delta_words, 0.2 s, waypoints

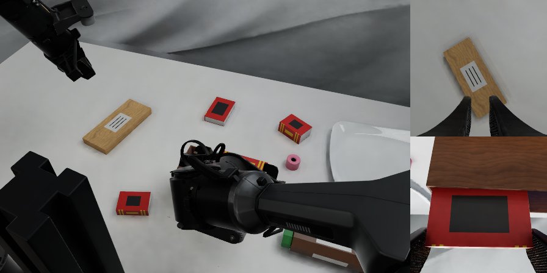R 60 466 380, 31 63 71, -92 2 38, 84. L -235 399 577, 32 89 31, 47 13 -87, 15. Camera 616, 0 72 70, 100 0 0

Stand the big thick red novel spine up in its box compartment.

R left 2 down 14 near 3 tipleft 2 close 11 L right 0 tipaway 0 close 1
